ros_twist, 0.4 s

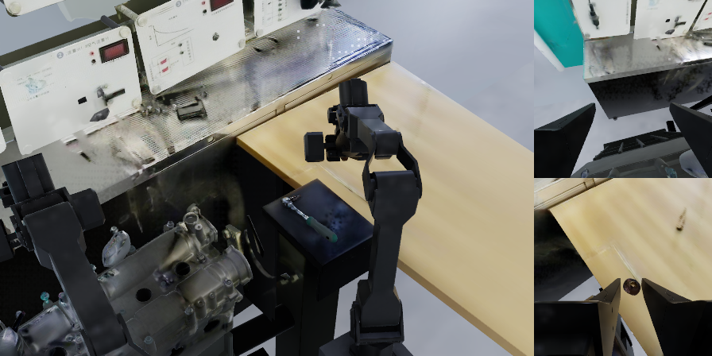R 387 -437 131, 53 -28 -80, -47 -88 0, 20. L 352 227 288, 77 -1 -64, -2 -100 -1, 86. Camera -505 311 1068, 64 -39 -66, -52 -85 0

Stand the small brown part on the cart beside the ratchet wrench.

right_twist: {linear: {x: -0.135, y: 0.160, z: -0.027}, angular: {x: -0.01, y: -0.01, z: 0.23}}
right_gripper: {position: 0.000}
left_twist: {linear: {x: 0.000, y: 0.000, z: 0.000}, angular: {x: 0.00, y: 0.00, z: 0.00}}
left_gripper: {position: 0.086}
